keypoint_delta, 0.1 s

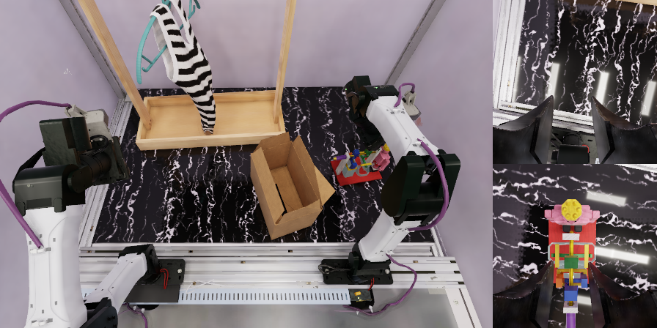R 389 676 476, 68 72 13, 20 -1 -98, 37. L -332 562 318, -13 72 68, 98 1 18, 43. Camera 853, -1 86 51, 100 2 0

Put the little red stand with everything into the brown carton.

R504502500511492501510491491 L500500500505500501496500499
